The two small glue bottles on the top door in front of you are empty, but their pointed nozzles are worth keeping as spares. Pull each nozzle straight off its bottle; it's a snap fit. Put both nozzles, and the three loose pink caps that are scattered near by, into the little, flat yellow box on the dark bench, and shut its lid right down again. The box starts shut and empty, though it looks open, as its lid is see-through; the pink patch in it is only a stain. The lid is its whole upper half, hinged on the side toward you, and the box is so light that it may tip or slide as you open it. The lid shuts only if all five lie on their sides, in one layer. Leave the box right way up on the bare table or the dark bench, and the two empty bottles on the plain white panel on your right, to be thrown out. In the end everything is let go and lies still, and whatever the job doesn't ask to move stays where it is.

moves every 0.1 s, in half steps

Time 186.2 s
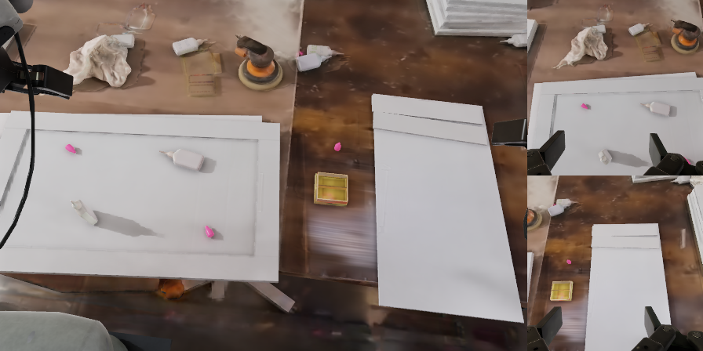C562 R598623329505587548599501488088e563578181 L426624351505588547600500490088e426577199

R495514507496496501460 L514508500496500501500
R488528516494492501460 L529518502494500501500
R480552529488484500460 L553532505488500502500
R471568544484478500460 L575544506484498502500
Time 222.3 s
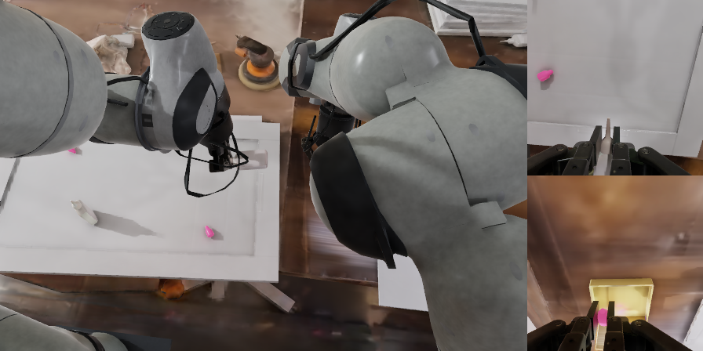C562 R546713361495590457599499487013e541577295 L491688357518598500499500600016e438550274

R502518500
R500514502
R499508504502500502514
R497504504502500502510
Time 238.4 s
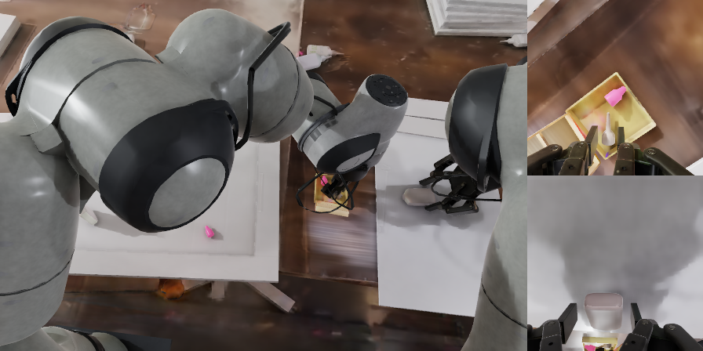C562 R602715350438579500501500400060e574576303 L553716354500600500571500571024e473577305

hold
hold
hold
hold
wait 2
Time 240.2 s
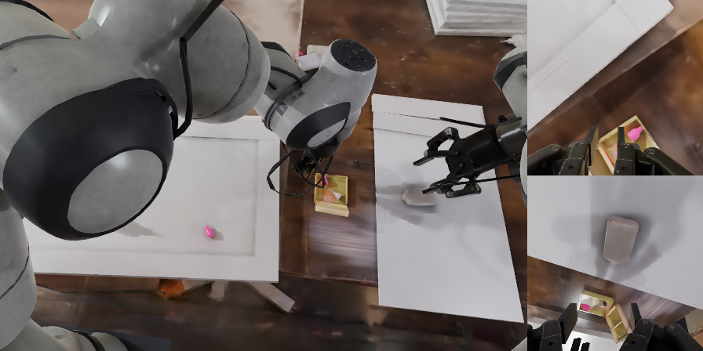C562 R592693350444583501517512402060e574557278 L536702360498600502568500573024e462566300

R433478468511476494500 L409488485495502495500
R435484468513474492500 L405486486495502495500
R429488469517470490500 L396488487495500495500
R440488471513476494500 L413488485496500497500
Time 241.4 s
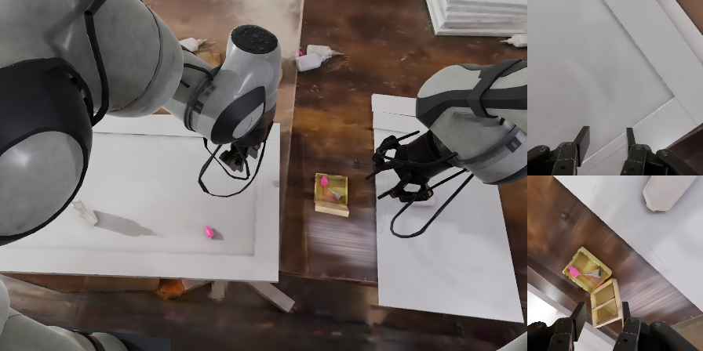C562 R565692344456590500553526419042e580551259 L499702366498600501566500575042e448558293

R440490475513472494500 L413488485497500494500
R440490475513470492500 L411488485
R434490474515466490500 L402490488
R445490477513472492500 L420490486
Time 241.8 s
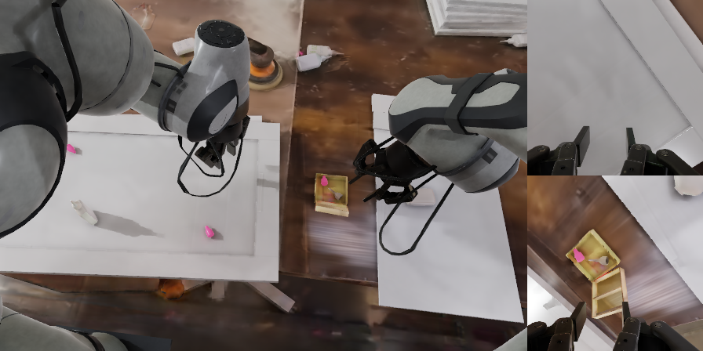C562 R557692343460592499564527428042e581550256 L487702367498600501565501576042e445556291

R442490475513472492500 L418490486499500496500
R440490475513470492500 L415490485
R434490474513466492500 L406490488499500494500
R445490477511474494500 L422490486
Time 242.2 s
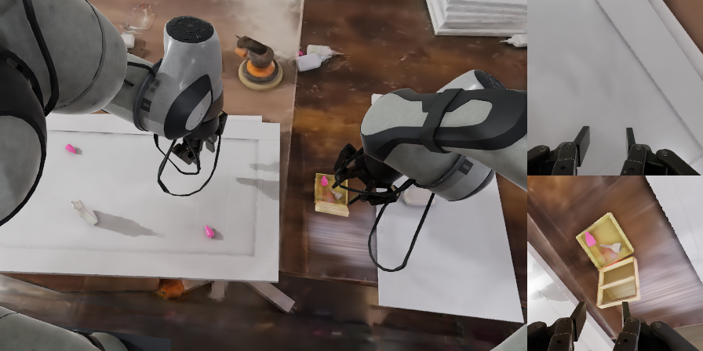C562 R549692341464593499574528439042e580550254 L475701369498600501564501577042e442555290

R445490477511472493500 L418490486
R445492477511470491500 L415490485499500494500
R436490474513466490500 L405490486
R447490477509472493500 L425490483
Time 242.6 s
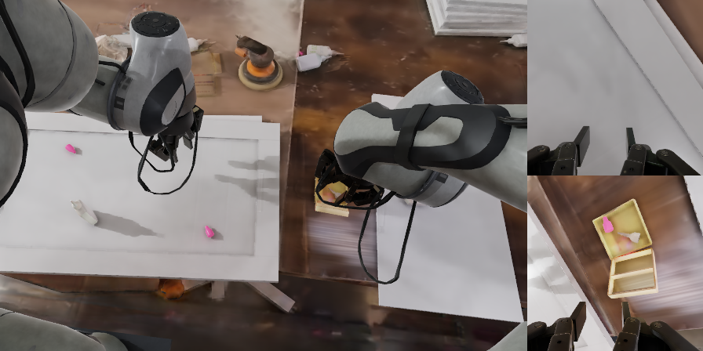C562 R541692339468595499583527451042e579550254 L463701371498600500563501577042e438554289

R445490477509472493500 L422490486
R445492477509470491500 L422492486499500494500
R438492476511468491500 L410492487
R449494478509474493500 L428492485
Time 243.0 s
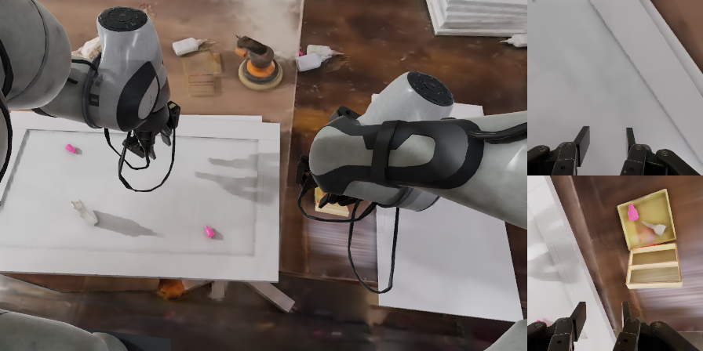C562 R533692338472596499589526463042e577550254 L453701372498600500563501578042e436554289

R449494478509474491500 L426492485
R449496480509472489500 L424492486499500494500
R441498479508468487500 L416492487499500494500
R452498484507476489500 L433492484499500494500
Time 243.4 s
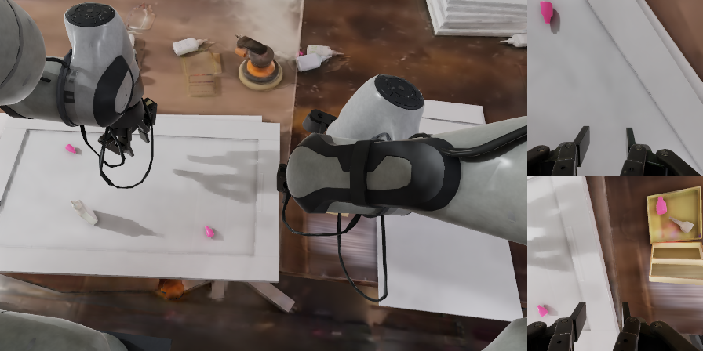C562 R524691335475597499595524478042e575550254 L439701374498600500562501579042e433554289

R448500487507476489500 L429490485499500494500
R446502491506474487500 L428490487499500494500
R440502492506468485500 L416490491499500494500
R451504496504476485500 L434490490499500492500
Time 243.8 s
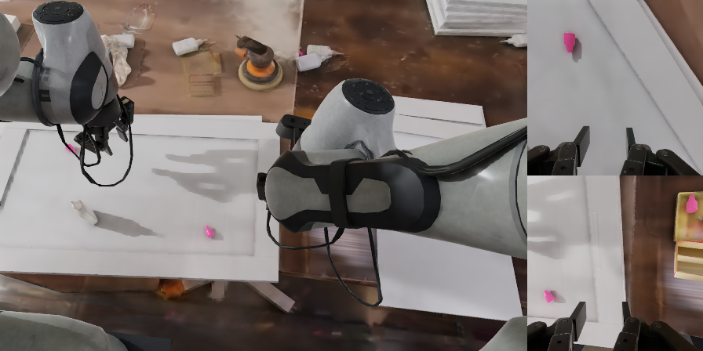C562 R517690332478598500597522490042e574550253 L429701375497600500561502580042e431554289

R447506497504474485500 L433490495499500492500
R441508496504470483500 L429490499499502492500
R439508494504468483500 L427492499499502494500
R424508490503462479500 L423494500499500494500
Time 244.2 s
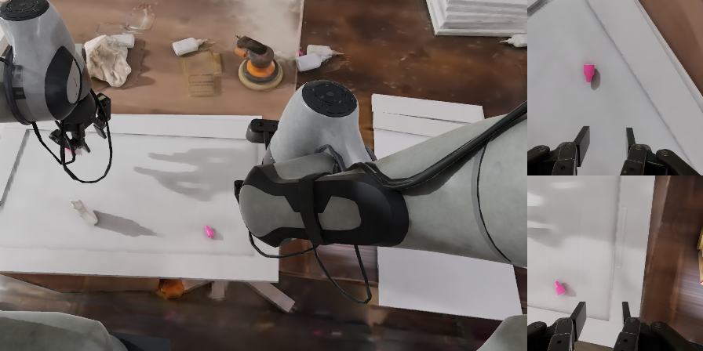C562 R507690331483598500598517507042e569550255 L416700376497600501560501580042e428554289

R418508488503456477500 L423498500497500492500
R432508493504464481500 L443500499497502492500
R429508493503464479500 L452504500497502492500
R431508493501462480500 L462506499495502493500
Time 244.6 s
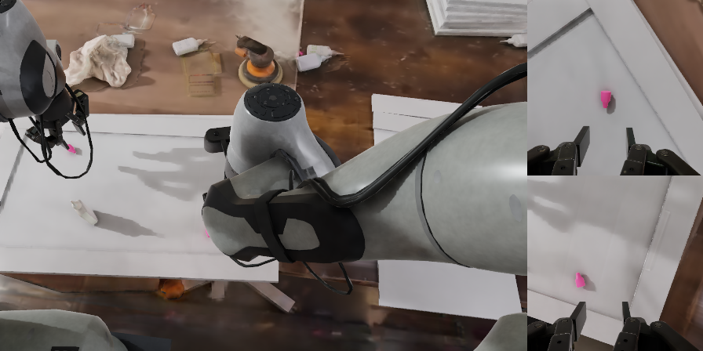C562 R495690328489599500596511526042e562551257 L405698377497600502559500581042e426554289

R445506495502470482500 L473508497495502493500
R447512497502470484500 L477508497495502493500
R456518500502472484500 L481508496497502492500
R464518501500474484500 L483506496497502492500
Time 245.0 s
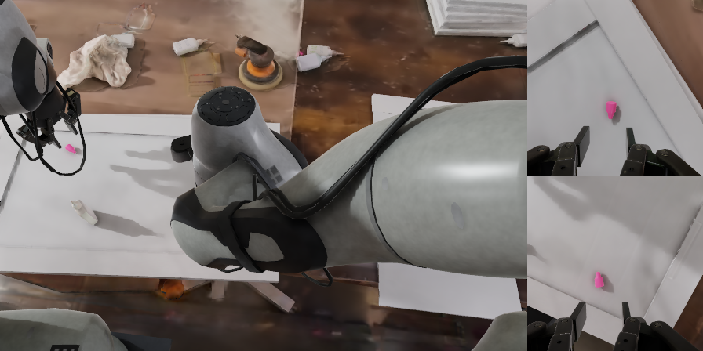C562 R487691327494600500592506538042e556553259 L401699378497600501559501581042e425555291

R472524502500478486500 L489506495497502492500
R482528504500482488500 L495506495497502492500
R491530505501486490500 L501506492497502492500
R495528505501488490500 L503506492497502492500
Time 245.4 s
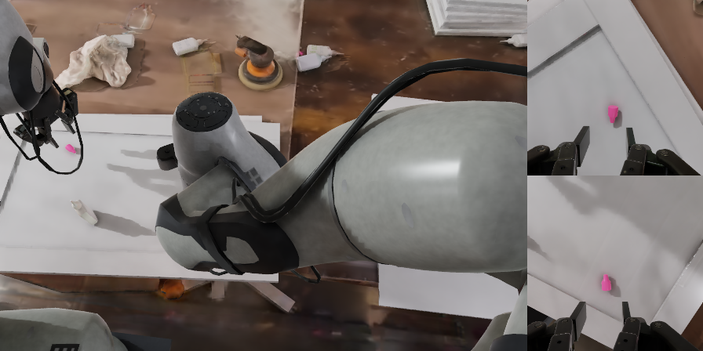C562 R484695326497600499590503544042e551554261 L400699378497600501558500581042e425555291

R493524505501490492500 L503506492497502492500
R493516505501492494500 L501506494497504494500
R493516507503492494500 L501504496498504496500
R495518507503494496500
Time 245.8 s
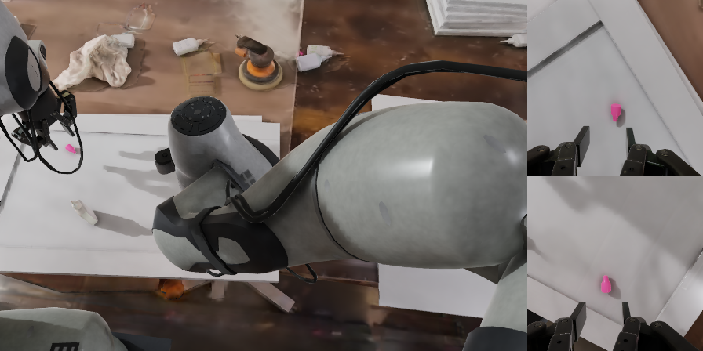C562 R483697326498600498589502545042e549555262 L400699377500600500559500581042e425555291

R495518507503494496500e488508518 L506500501
R497516506501494496500e490508515 L504500501
R499512508501494496500
R504508514503496496500
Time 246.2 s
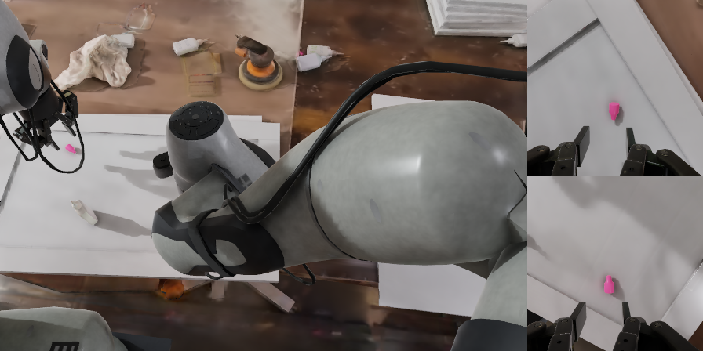C562 R482699325498600498589503546042e548556263 L400699377500600500560500580042e425555292

R502504514503496496500
R502504512503496496500
R502504512503496496500
R501504510
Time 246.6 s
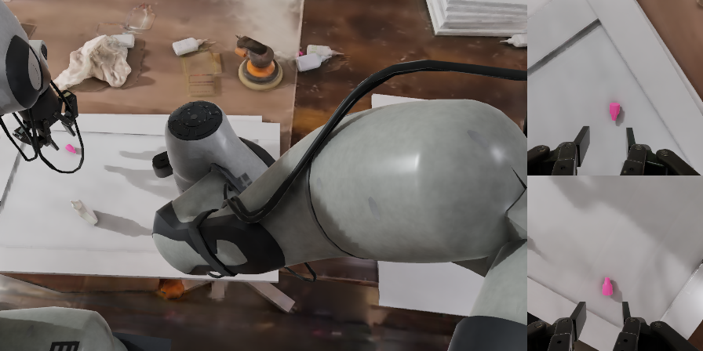C562 R482699326499600499588501548042e548556263 L400699377500600500560500580042e425555292

R501504508
R501502504
hold
hold
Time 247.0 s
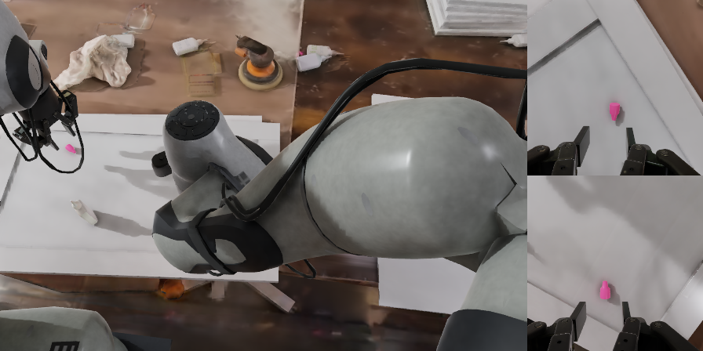C562 R482699327500600500588500548042e548556264 L400699377500600500560500580042e425555292

hold
hold
hold
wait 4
R498514500500500500492 L497514506500502500492
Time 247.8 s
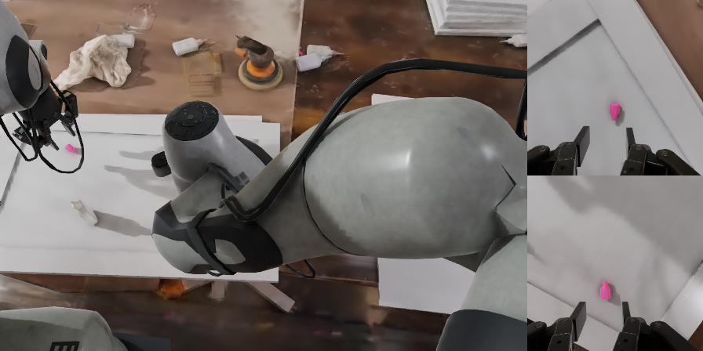C562 R482699327500600500588500548042e548556264 L400699377500600500560500580042e425555292

R494528503500500500492 L492528513500504500492
R493548505500500500492 L488548518500504500493
R489564507 L487564524502506500500
R487564508 L489564522
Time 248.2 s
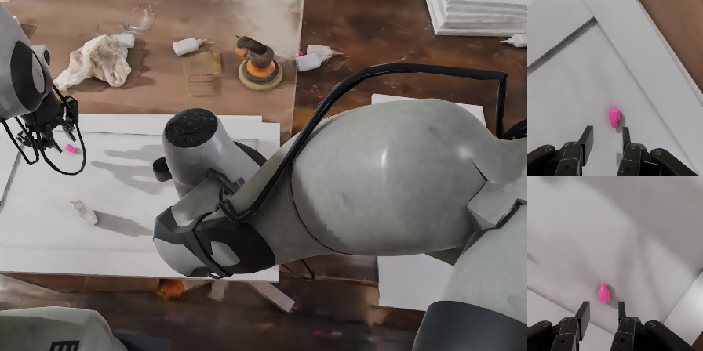C562 R483704327501600500588499548034e545558266 L399705378501600499562500579034e424557296

R487558508 L492556517
R489544507 L494540515
R489530506 L496526515
R489522506 L498518512
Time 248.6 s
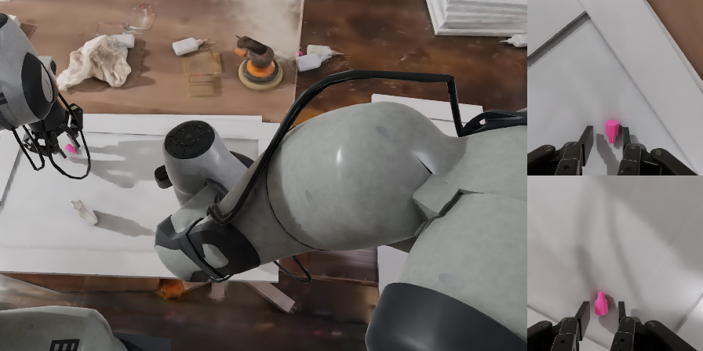C562 R483710327502600500588498548034e541561269 L399712378501600498562501578034e423560302

R488520504 L498514512
R488514504 L497510510
R490512503 L497506510
R490510503 L497502510
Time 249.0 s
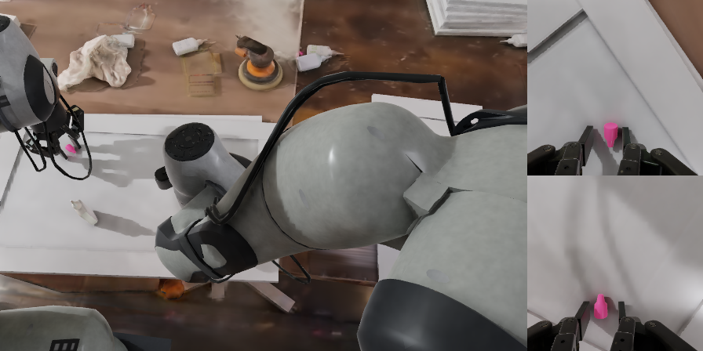C562 R482712327502600500587498548034e540561269 L399713379501600499562501578034e423561304

R490508503 L497502510
R490508501 L497502506
R488508502 L499502504
R492506501
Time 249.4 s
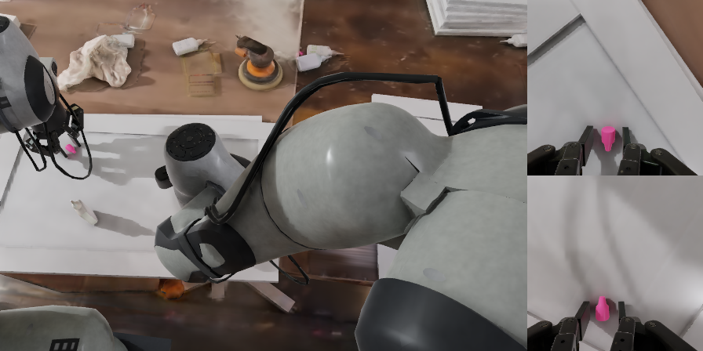C562 R482712328501600500588499547034e539562269 L398713380501600500562500578034e423561304

R494506501
R498502500498500500466 L500500500500500500466
R498500500498500500466 L500498500500500500466
R500498500500500500467 L500498500500500500467
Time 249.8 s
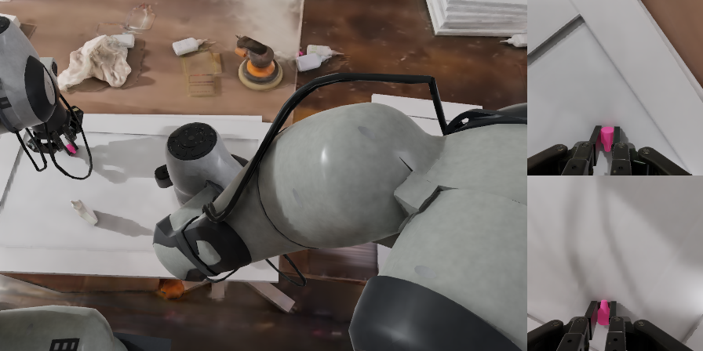C562 R481713328500600500588500547015e539562270 L399713380501600500562500578015e423561304

R502500498500498500483 L500498500500500500484
R503500496500500498487 L500500498500500500486
R502500498500500498487 L500500498500500500486
R502500498500500498487 L500500498500500500486
hold
R502500498
R502500498
R502500498
R504484498 L500484498
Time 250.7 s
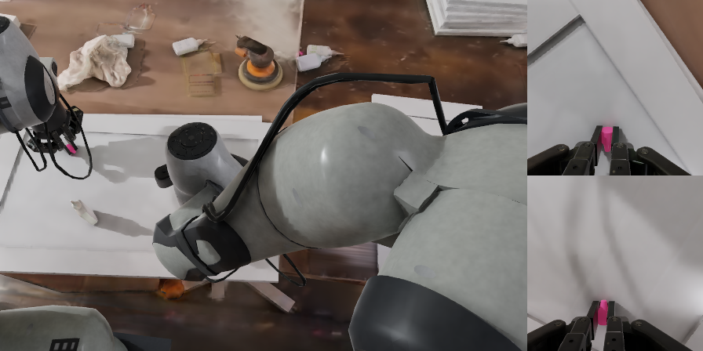C562 R481713328500600500588500547013e539562270 L398713380501600500562499578014e423561304

R504468498 L502468498
R519442506500504500490 L515440494500504500490
R534418514502508500490 L531414490498508500490
R562424526502514502490 L558416478498518500490
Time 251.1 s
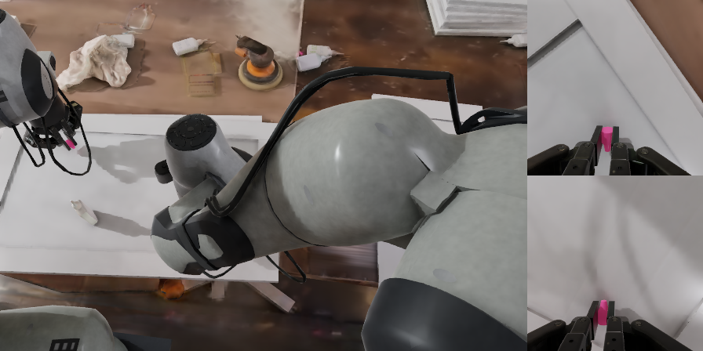C562 R482710328501600498589500547013e540561269 L399710381501600501563499578014e423560302

R585440531502518502490 L579430470498526502490
R603462533502522500490 L593450458499530504490
R587478517502516500490 L571470455497524504490
R585486517502516500490 L569480453497524504490
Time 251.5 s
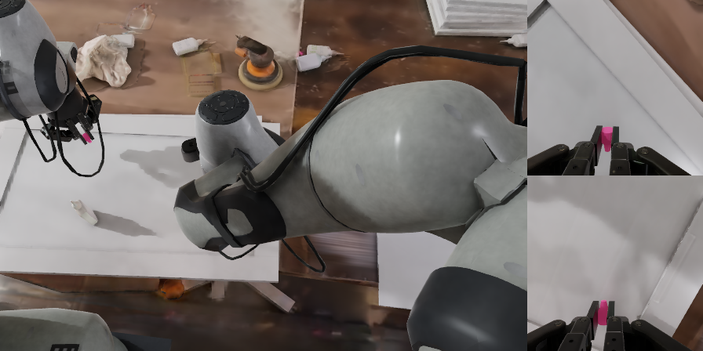C562 R492704334500600498593500538013e547558268 L411702380502600502571497570014e427556294

R585488517504516499490 L569482453497526504490
R594490526504518501490 L579482454497530504490
R575488521504514501490 L563482460499524504490
R578486524504516503490 L567480459499526506490
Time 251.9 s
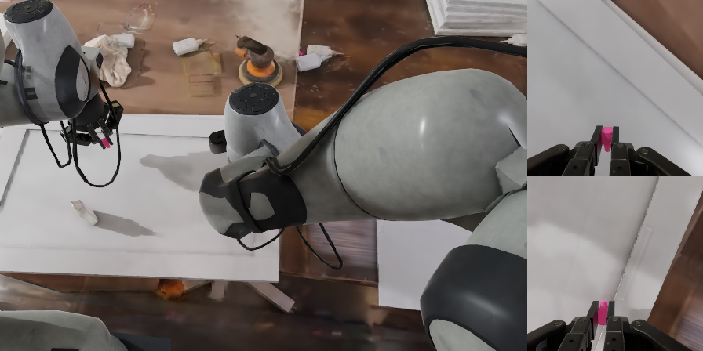C562 R505705339502600497596499529013e550557269 L424702377503600500580497561014e429555291

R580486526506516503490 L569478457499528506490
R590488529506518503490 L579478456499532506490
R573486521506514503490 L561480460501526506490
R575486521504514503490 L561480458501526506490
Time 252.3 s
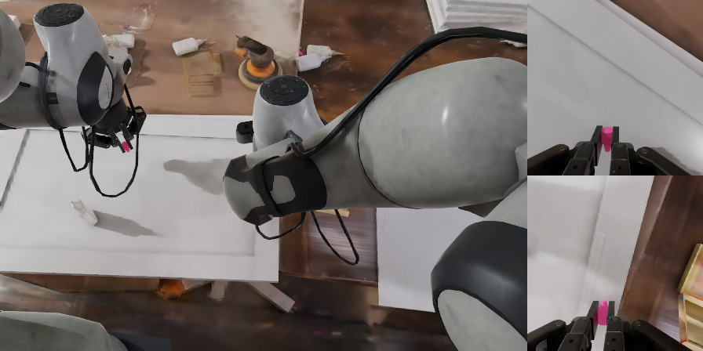C562 R514706343502600497598499520013e552557270 L434701374503600500586497551014e431554288

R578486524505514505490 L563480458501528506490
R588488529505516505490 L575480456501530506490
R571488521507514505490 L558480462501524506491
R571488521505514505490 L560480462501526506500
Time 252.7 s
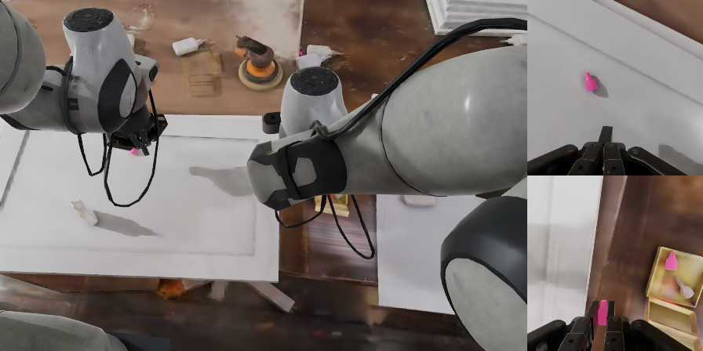C562 R527706348503600497599498512013e555557271 L447700370503600499592497539000e434553286

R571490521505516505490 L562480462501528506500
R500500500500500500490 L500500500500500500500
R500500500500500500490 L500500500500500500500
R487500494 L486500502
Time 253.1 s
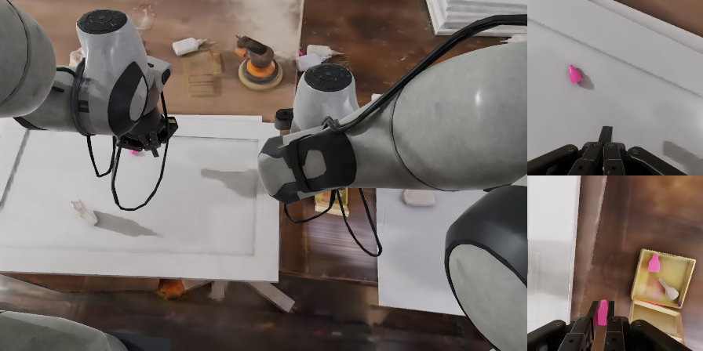C562 R531706349503600497600498509013e556557272 L451700369504600500594497535000e435552285

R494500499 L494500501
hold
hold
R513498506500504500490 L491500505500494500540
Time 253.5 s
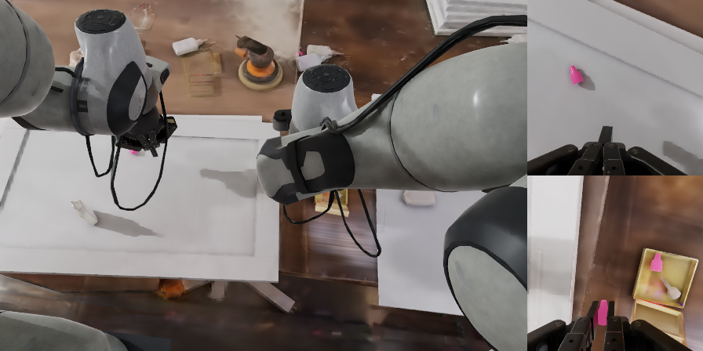C562 R530706349503600497600498510013e556557272 L451700370504600500594497535000e434552285

R526498513502508500490 L485500510500490502540
R553498523502514502490 L470500518500480502540
R577498532502520502490 L461500527499472504527
R594500538504522503490 L454500532499466504514
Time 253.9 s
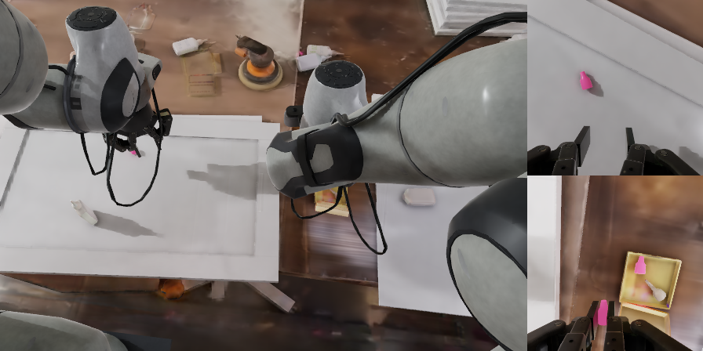C562 R537706352503600497600497503013e557557273 L447699372504600500591497542041e434553286

R596500538504522503490 L450502535499464504500
R579500534505518505490 L457504528497470504500
R566504530505516505490 L461504523497472504500
R552508528504512503490 L466502520497476506500
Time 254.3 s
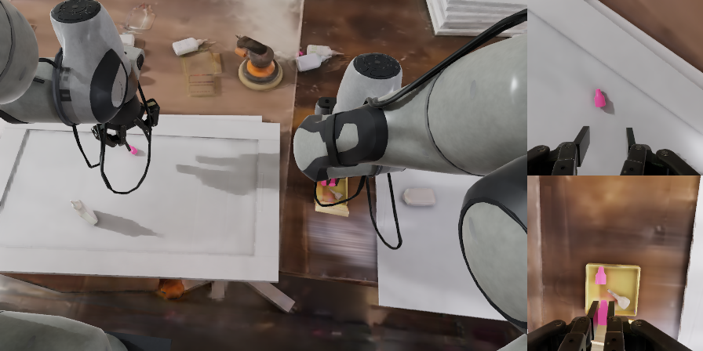C562 R549706355501600497600499493013e560557274 L441699376503600501584496554042e433553288

R546510526506510503490 L470502518497478506500
R536510526506508501490 L475500513495484507500
R527514523506506501490 L477500509495486507500
R521518520504504501490 L479500507495488507500
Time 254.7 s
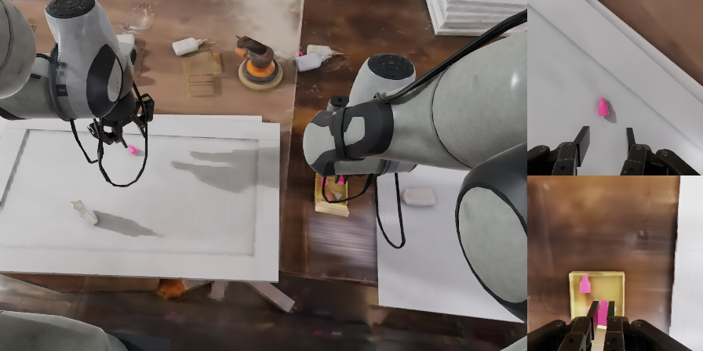C562 R554708357501600498599499489013e560557276 L438699378503600501580497560042e432554290

R516520518 L479500507497488506500
R514520518 L478500505497488506500
R512518517 L478500505497490506500
R508518515 L478500505495490507500
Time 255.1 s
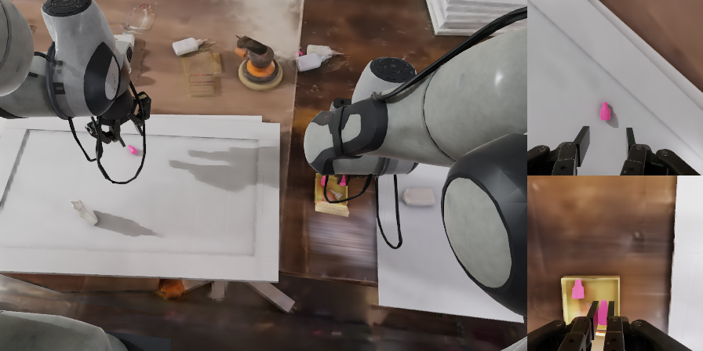C562 R556710357501600498599499488013e559559278 L437699379503600502577497563042e432554290

R506518515 L479500507495490507500
R504514514 L482500504495492507500
R504510514 L484500502497494506500
R504504514 L488500500497494506500
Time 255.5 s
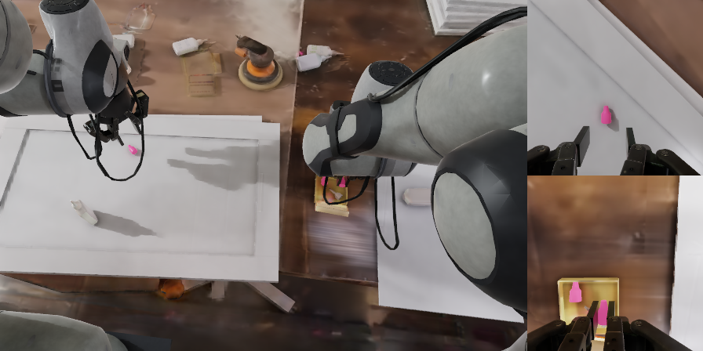C562 R556712358501600498599499488013e558560280 L436699380503600501576497565042e432554291

R504502514504500503490 L488500500497496506500
R504500514504502503490 L488500500497496506500
R504500514504500503490 L488500500497496506500
R503500510 L490500499497496506500
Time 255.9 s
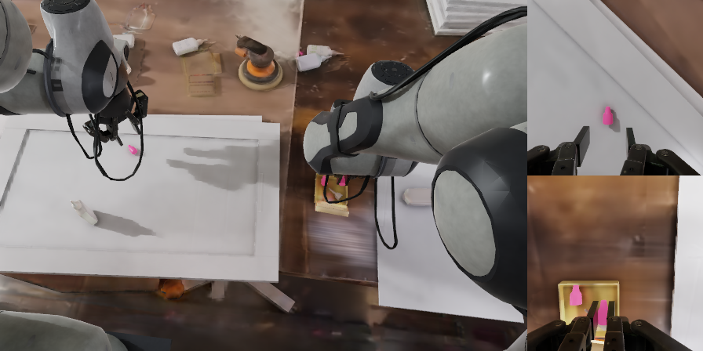C562 R556712359500600498599500488013e558560280 L435699380502600501575498566042e432555291

R503502506 L492500501
hold
hold
hold
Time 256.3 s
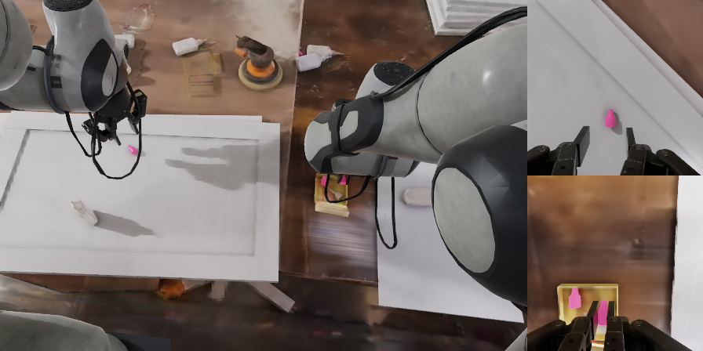C562 R556713359500600499599500488013e558560281 L434699380500600500574500567042e432555292

hold
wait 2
L502514498500500500492
L502530498500500500492
L500550500500500500492
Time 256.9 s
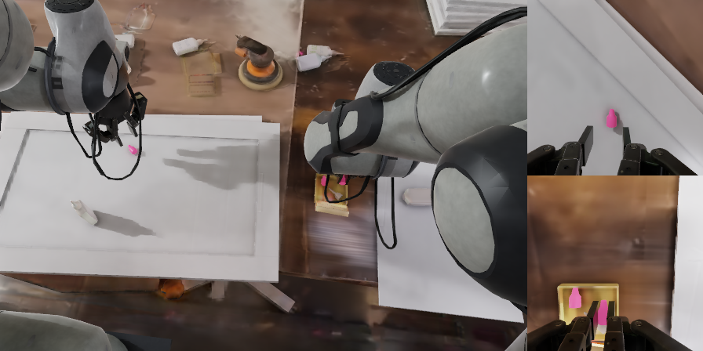C562 R556713359499600499599500488013e558560281 L434701379500600499575501567035e432555293

L500564502
L501562506
L503554506
L503538508
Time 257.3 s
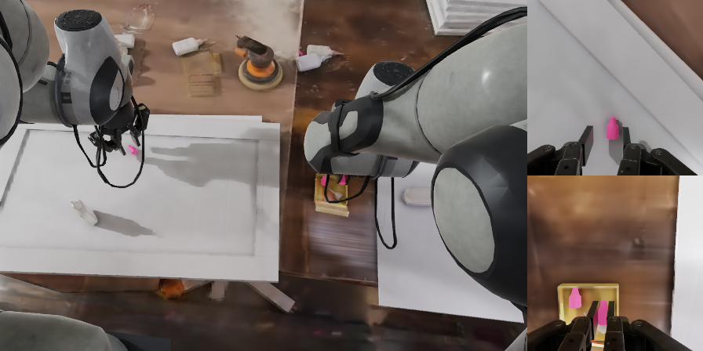C562 R556713359499600499599500488013e558560281 L434710379499600498575502567034e433558299

L503526510
R500506502 L505518509
R502514502 L505514507
R502518502 L505510507
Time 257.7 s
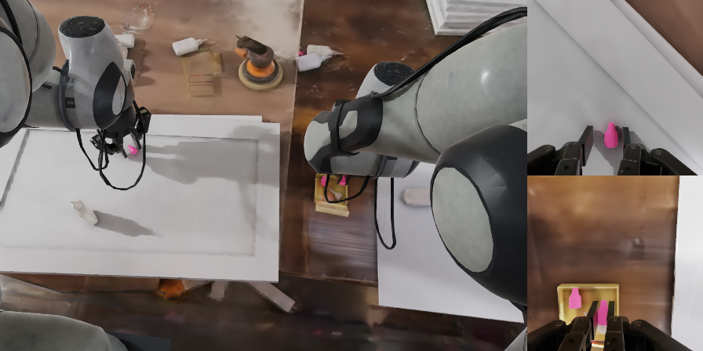C562 R556713359499600500599501488013e558560281 L433713379499600498575502567034e433560302

R504522503 L505506507
R502518504 L505504507
R502512504 L505502507
R501506504 L505502505
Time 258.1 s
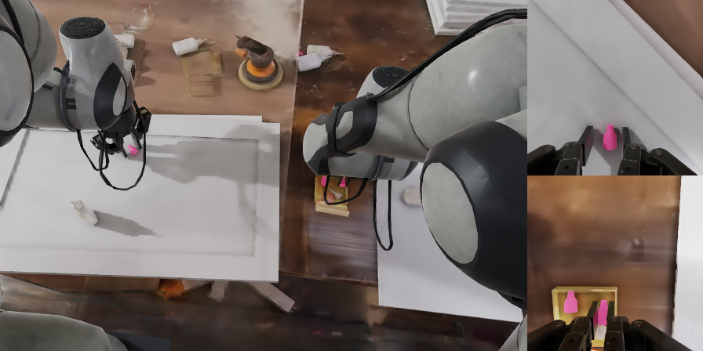C562 R557715359500600499599500488013e557561283 L433713379499600498575502567034e433560302

L504502503
L506502499
L506502497
R500500498500502500514 L505500495500500498466
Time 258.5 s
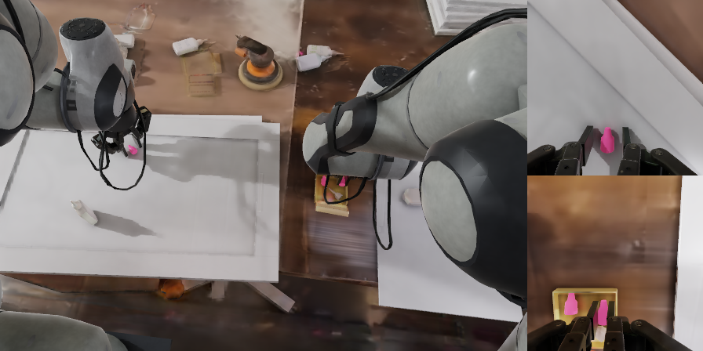C562 R557716360499600500599501488013e557562283 L433713380499600500575501567034e433560302

R500502498500502500510 L505500495500500498466
R500502498500502500510 L505498495500500498467
L503498496500500498485
L501498496500502498487
